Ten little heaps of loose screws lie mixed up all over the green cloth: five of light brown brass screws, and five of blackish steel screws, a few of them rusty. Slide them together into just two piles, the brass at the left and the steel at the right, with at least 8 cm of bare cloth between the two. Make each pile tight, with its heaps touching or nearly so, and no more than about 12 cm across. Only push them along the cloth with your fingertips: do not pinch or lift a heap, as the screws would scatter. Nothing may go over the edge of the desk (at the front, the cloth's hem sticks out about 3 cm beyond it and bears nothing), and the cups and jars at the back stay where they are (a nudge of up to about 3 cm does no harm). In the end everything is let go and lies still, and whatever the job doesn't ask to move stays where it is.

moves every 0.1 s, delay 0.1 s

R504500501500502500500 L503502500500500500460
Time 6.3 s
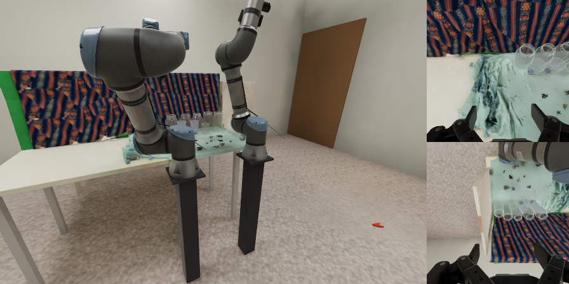C520 R547439561475588541411496456088 L407513523478588542590501544087

R508500501500503500500 L506503501499500500460
R528500503500512500500 L522511503497500498460
R547500504500519500500 L537518505495500497490
R573500500500531500500 L559528508492500496460
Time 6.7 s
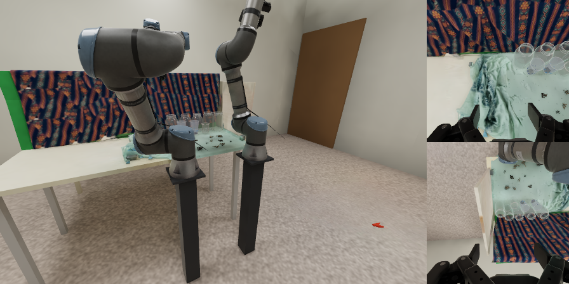C520 R551439561477588542408496460088 L410515524479589541590501544062

R594500496500539500500 L576536510490500495460
R609500485500546500500 L589542512488500495460
R617500474500550500500 L596545512487500494460
R618500459500553500500 L600547512486500494460
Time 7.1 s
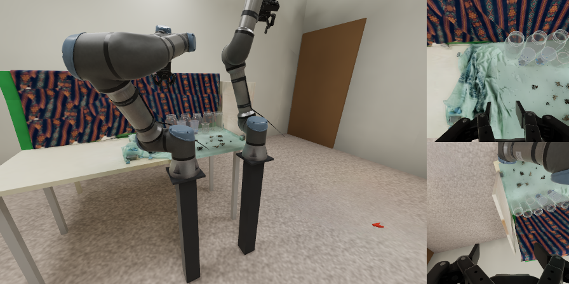C520 R574439561492588547400496492088 L429523527484593534590500544031

R616500447500554500500 L602548512486500494469
R609500432500554500500 L603549512485500494485
R602500422500554500500 L604549512485500494492
R592500410500554500500 L605549512485500494495
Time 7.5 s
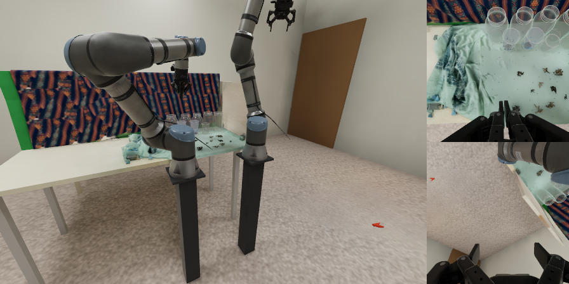C520 R601439548514588546407495536088 L453535531489597523590500543002

R582500401500554500500 L605549512485499493500
R566500403500549500500 L605549513486499493500
R552500406500545500500 L604549513486499493500
R535500427500534500500 L595545512487500494500
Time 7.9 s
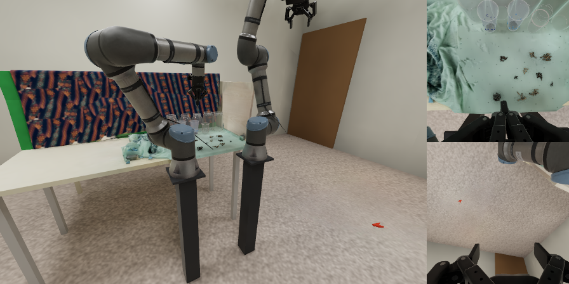C520 R621439526532588536431495572088 L478546534495599511590500544000

R523500446500524500500 L587540511489500494500
R513500466500515500500 L566530508491500496500
R507500481500508500500 L548521506494500497500
R503500490500504500500 L529513504496500498500
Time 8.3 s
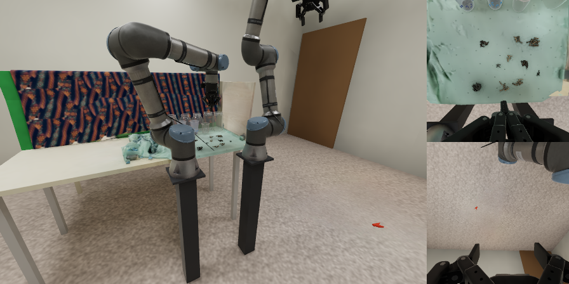C520 R626439514538588529446495584088 L497555537499600502590500544000

R502500495 L517507502
R501500497 L509503502
L504501501
L502500501
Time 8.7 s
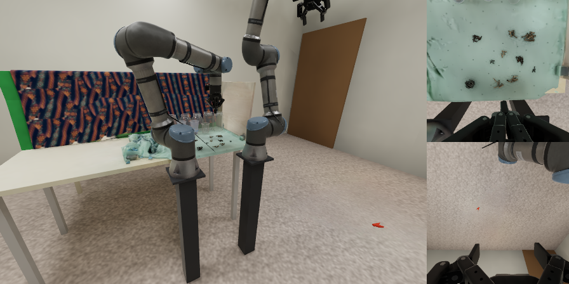C520 R627439513538588529447495585088 L501557537500600500590500544000

hold
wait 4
L500504502500496500500
L500508505500493500500
L499525515500477500500
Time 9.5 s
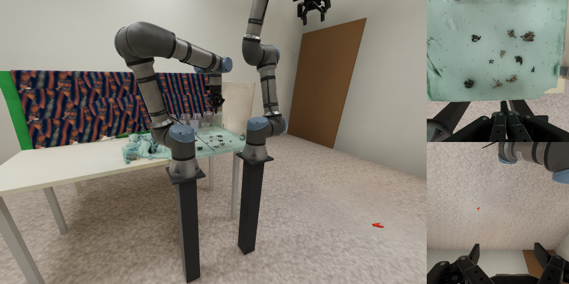C520 R627439513538588529447495585088 L501557538500600500589500545000

L498541525500462500500
L497561537500445500500
L497576545500432500500
L496590551500423500500
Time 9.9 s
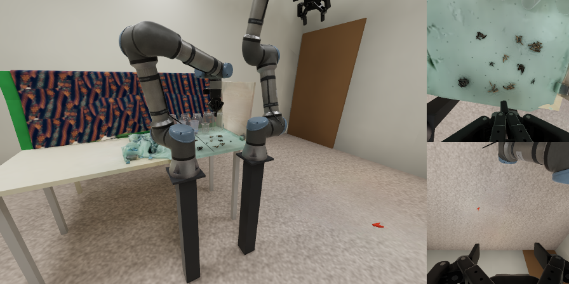C520 R627439513538588529447495585088 L501567545500600500570500572000

L496599554500418500500
L496600552499420500500
L496599550499424500500
L496580538499440500500
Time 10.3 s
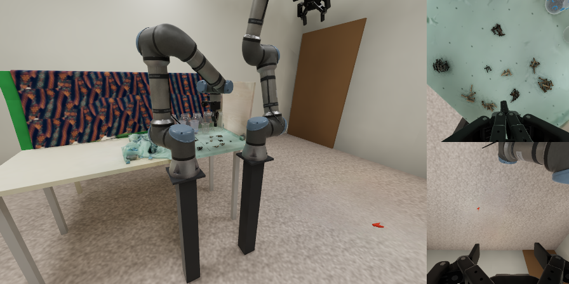C520 R627439513538588529447495585088 L501590558500600500510500599000

L496561528499455501500
L497539517500472501500
L498523509500484501500
L498512505500492500500
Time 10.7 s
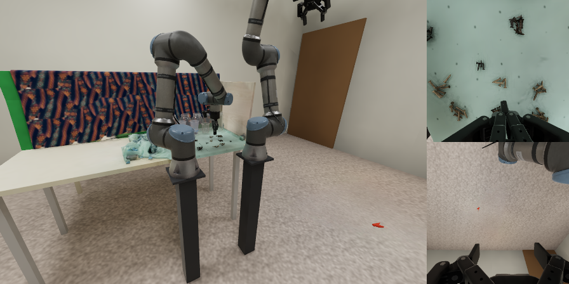C520 R627439513538588529447495585088 L500604564500600500475500597000

L499506502500496500500
L499503501
hold
hold
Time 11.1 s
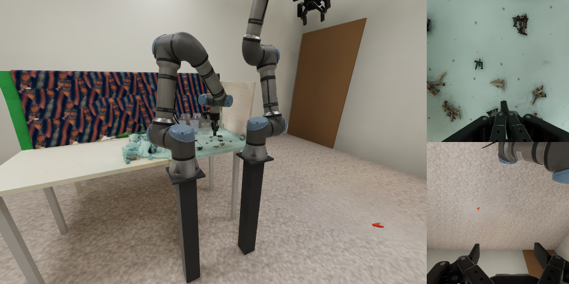C520 R627439513538588529447495585088 L500606565500600500471500596000

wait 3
L501507498
L502515497500499500500
L503523497
L504529497500498500500
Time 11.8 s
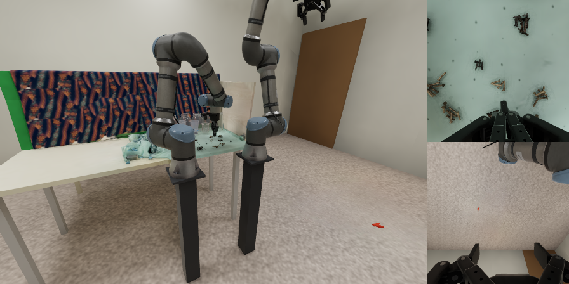C520 R627439513538588529447495585088 L500608565500600500471500596000

L503525498
L502520498
L498513498
L494508497
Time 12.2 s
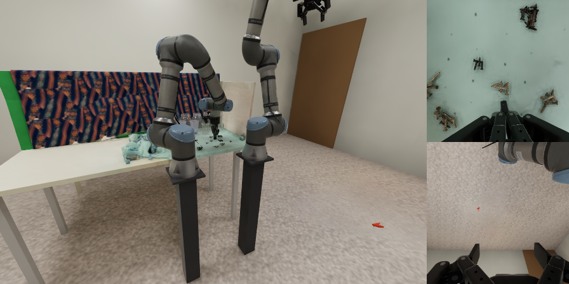C520 R627439513538588529447495585088 L500613564500600500470500595000

L483504494
L473502492
L461501488
L452500486
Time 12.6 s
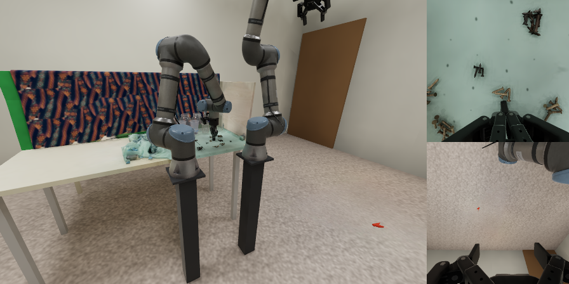C520 R627439513538588529447495585088 L496615562500600500470500595000

L450500485
L450499485
L459499488
L468499490
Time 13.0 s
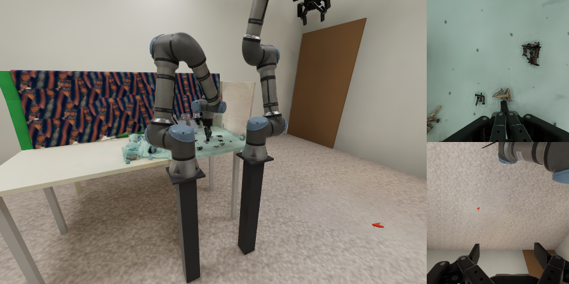C520 R627439513538588529447495585088 L484615559500600500470500595000

L479499494
L488499496
L494499498
L497499500
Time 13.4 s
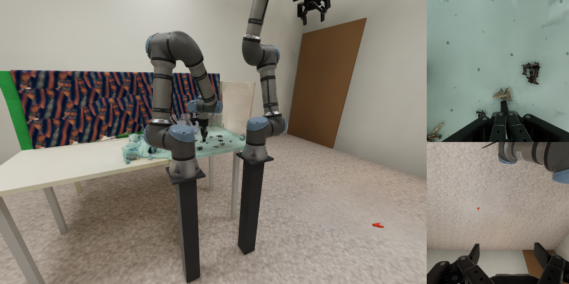C520 R627439513538588529447495585088 L479615557500600500470500595000

hold
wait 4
L503500501500498500500
L506500502500496500500
L505500505500485500500
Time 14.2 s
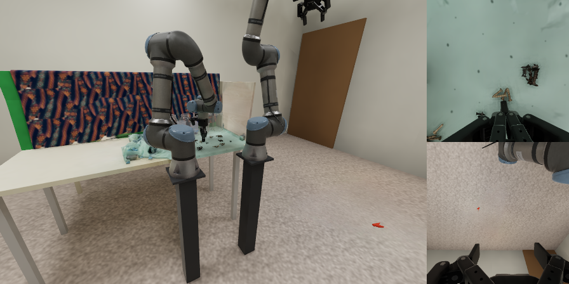C520 R627439513538588529447495585088 L479614557500600500469500595000

L504500508500475500500
L501501508500469500500
L498501508500466500500
L495501504499474500500
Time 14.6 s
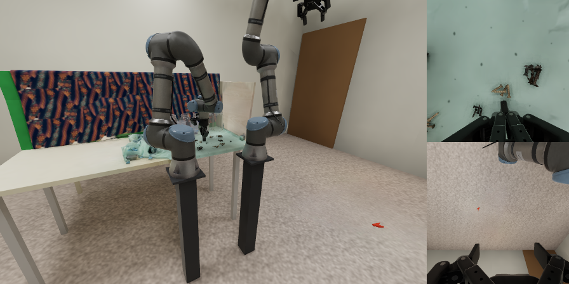C520 R627439513538588529447495585088 L480614559500600500451500587000

L492501500499482500500
L485501491499490500500
L478501484499495500500
L469501475
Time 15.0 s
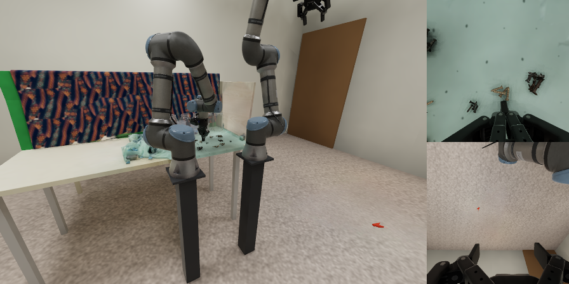C520 R627439513538588529447495585088 L477614558500600500438500579000

L462501470
L460501468
L460501468
L468501474
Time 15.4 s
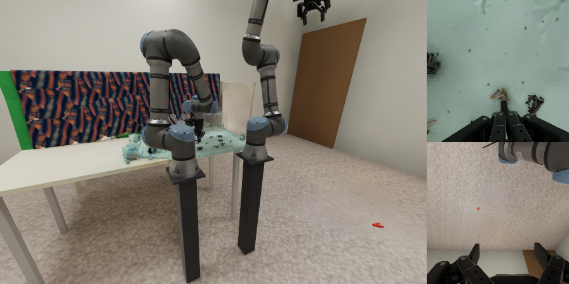C520 R627439513538588529447495585088 L468614552500600500438501578000

L475501479
L484501486
L490501492
L495501495
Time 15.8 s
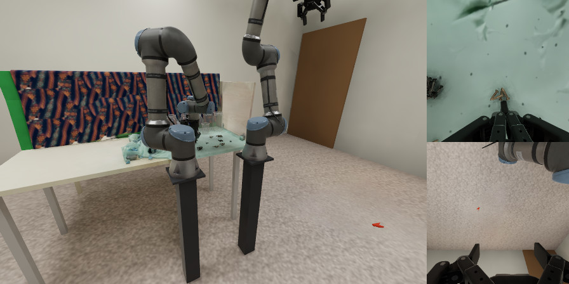C520 R627439513538588529447495585088 L463614547500600500438501578000

L497500498
L499500498
hold
hold
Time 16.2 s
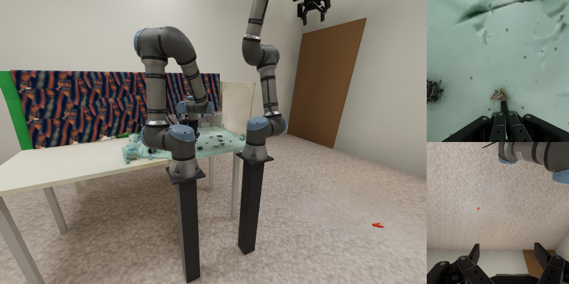C520 R627439513538588529447495585088 L462614546500600499438501578000

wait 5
L502497501
L504494502
L518484498501507500500
L532474494501514500500
L558467483501527500500
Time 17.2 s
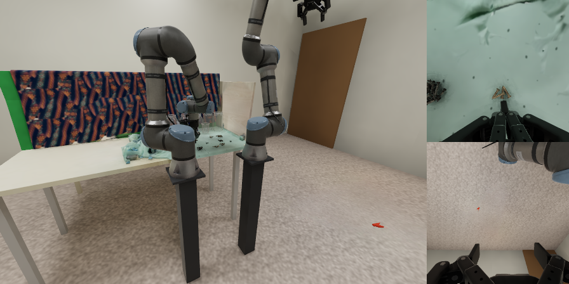C520 R627439513538588529447495585088 L464612546500600499440501580000

L578462473501539500500
L596470464500548500500
L607480458500554500500
L606493456500554500500
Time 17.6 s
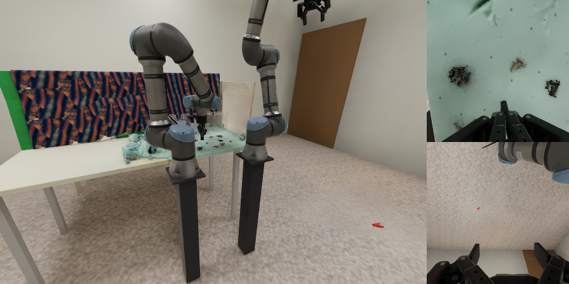C520 R627439513538588529447495585088 L484604540500600500469500595000

L603502457500553500500
L581506465500542500500
L560506474500531500500
L538505483500519500500
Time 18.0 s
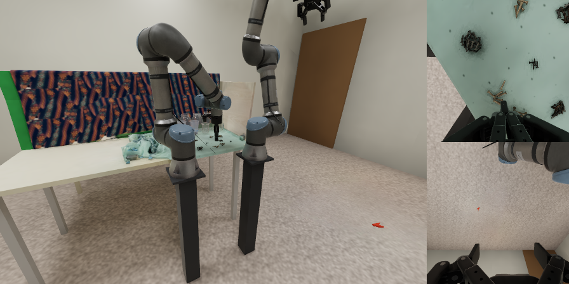C520 R627439513538588529447495585088 L507605531500600500509500600000

L521503491500511500500
L512502496500506500500
L506501499
L503500500
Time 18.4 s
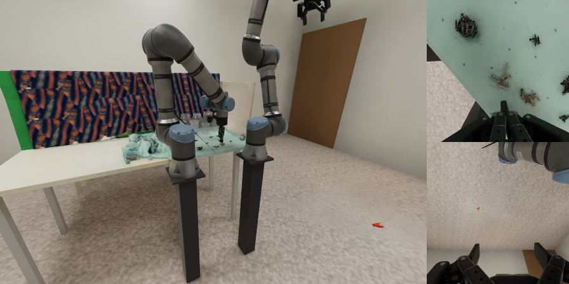C520 R627439513538588529447495585088 L512605528500600499518501598000

L502500501
hold
hold
hold
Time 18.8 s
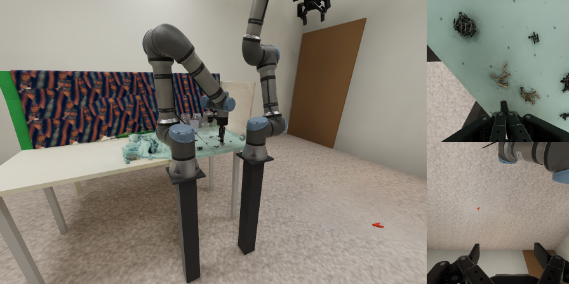C520 R627439513538588529447495585088 L512605528500600499519501598000

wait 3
L499508500
L498516501500499500500
L497525501
L497531501
L497527501
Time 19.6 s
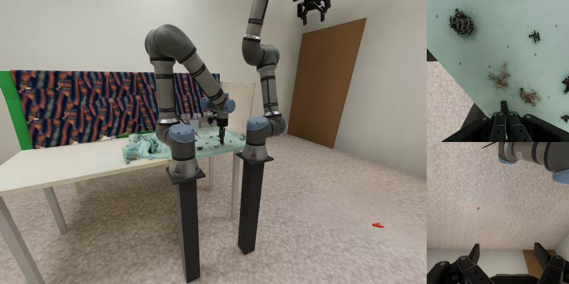C520 R627439513538588529447495585088 L512609529500600500518500598000

L498522500
L495514500
L492508500
L482505502
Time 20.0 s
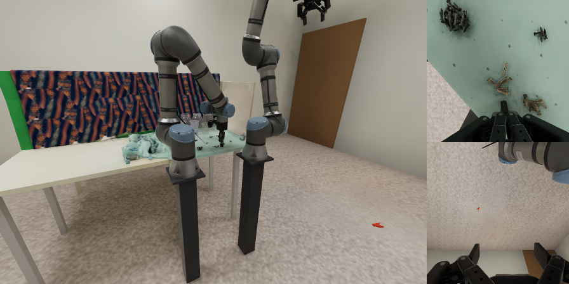C520 R627439513538588529447495585088 L511614529500600500518500598000

L474503504
L462502506
L454500508
L451500508
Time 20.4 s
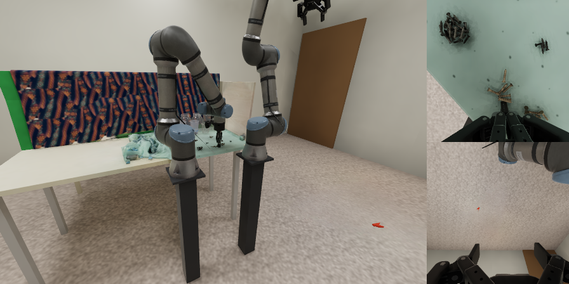C520 R627439513538588529447495585088 L505615530500600500518500598000

L452500508
L461500506
L469500505
L480500503
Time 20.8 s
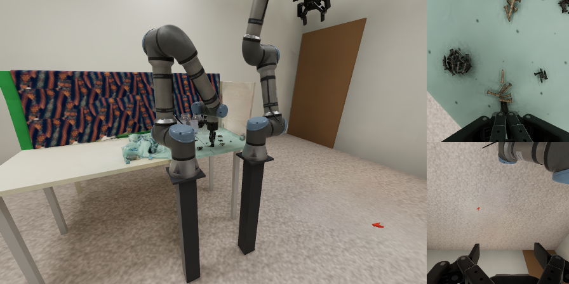C520 R627439513538588529447495585088 L494615532500600499518500598000

L488500501
L493500500
L496500500
L498500500
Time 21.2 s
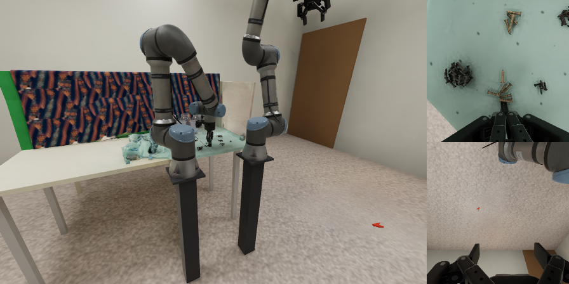C520 R627439513538588529447495585088 L491615533500600499518500598000

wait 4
L496500501500503500500
L492500503500506500500
L480500508500515500500
L470500513500524500500
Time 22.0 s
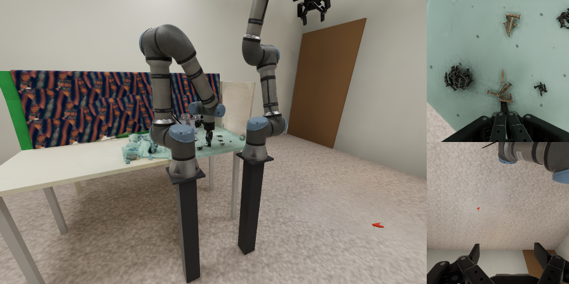C520 R627439513538588529447495585088 L490615533500600500521500598000

L461500517500522500500
L456500520500517500500
L460500518500510500500
L467500515500505500500
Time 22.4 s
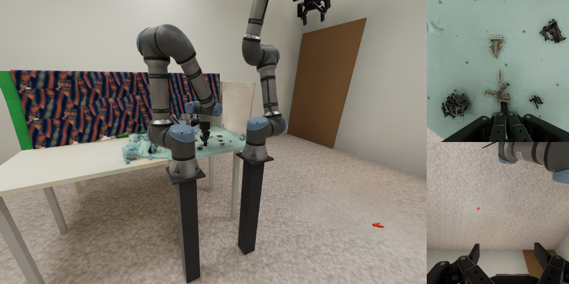C520 R627439513538588529447495585088 L481615537500600500537500593000

L478500510
L487501506
L493501503
L497501502
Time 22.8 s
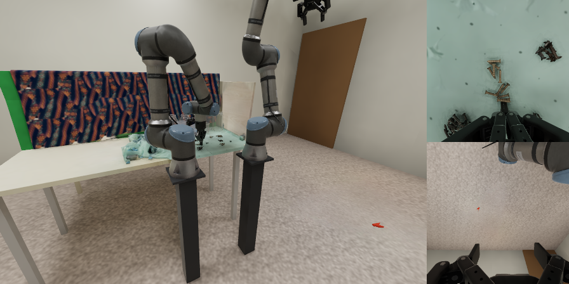C520 R627439513538588529447495585088 L475615539500600500539500592000

hold
hold
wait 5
L501496499
L502493498
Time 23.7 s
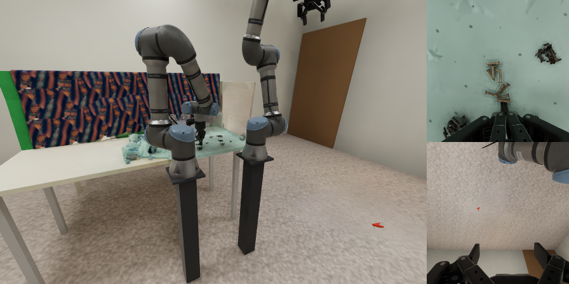C520 R627439513538588529447495585088 L475615539500600500539500592000

L504486498
L504479498500501500500
L501473502500512500500
L496470506500523500500
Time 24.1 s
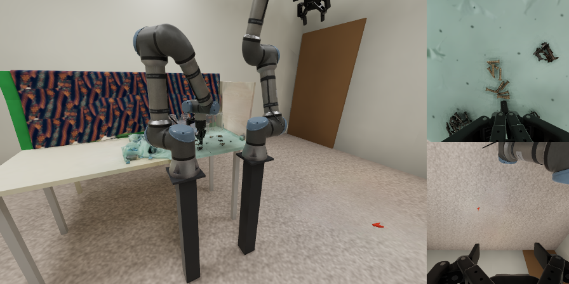C520 R627439513538588529447495585088 L476611539500600500540500592000

L489473513500545500500
L482477519500563500500
L477482524500579500500
L474487528500589500500
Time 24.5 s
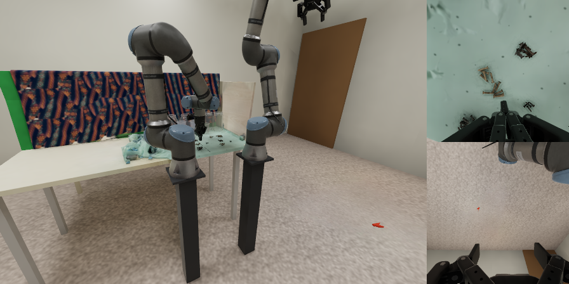C520 R627439513538588529447495585088 L473605542500600500571500570000

L472491530500595500500
L470495532500601500500
L469498534500607500500
L467500535500613500500
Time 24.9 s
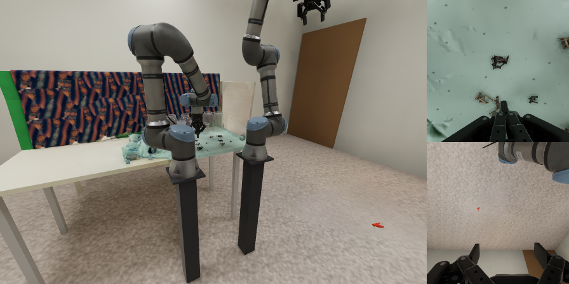C520 R627439513538588529447495585088 L468603548500600500599500515000

L465503537500618500500
L464505539500624500500
L463507539500624500500
L463508539500625500500
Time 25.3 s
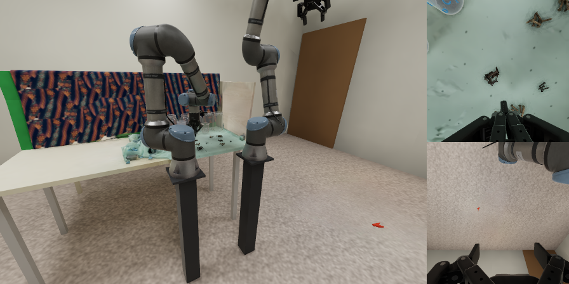C520 R627439513538588529447495585088 L463603554500600500588500453000

L467508535500610500500
L471508530500596500500
L476507524500578500500
L482505519500560500500
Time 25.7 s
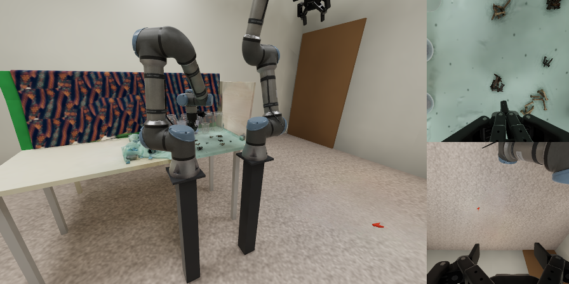C520 R627439513538588529447495585088 L457605560500600500543500410000

L487504513500541500500
L492502507500524500500
L496501504500512500500
L498500501500506500500
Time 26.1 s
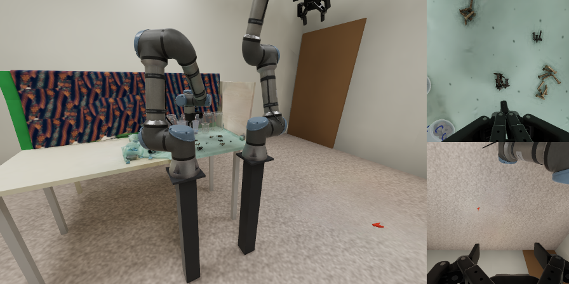C520 R627439513538588529447495585088 L454605563500600500510500401000

hold
hold
hold
hold
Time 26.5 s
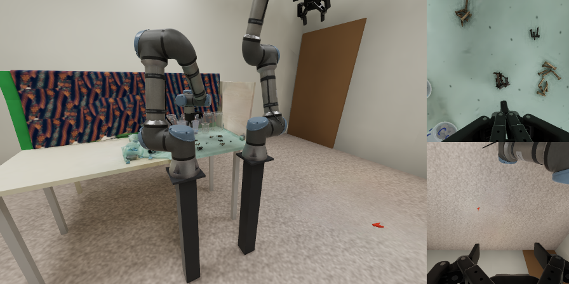C520 R627439513538588529447495585088 L454605563500600500507500400000

hold
L505499500
L509499500
L528495499500498500500
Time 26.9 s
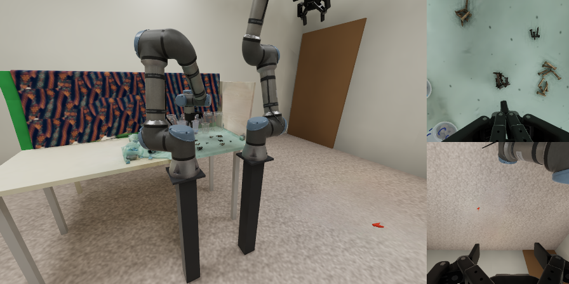C520 R627439513538588529447495585088 L454605563500600500508500400000

L545492499
L566491499500497500500
L581490499500496500500
L592494499500496500500
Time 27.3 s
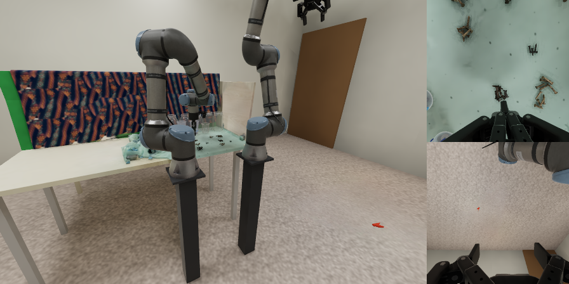C520 R627439513538588529447495585088 L466604563500600500510500400000

L598498498500496500500
L595504498500496500500
L591509497500497500500
L572509498
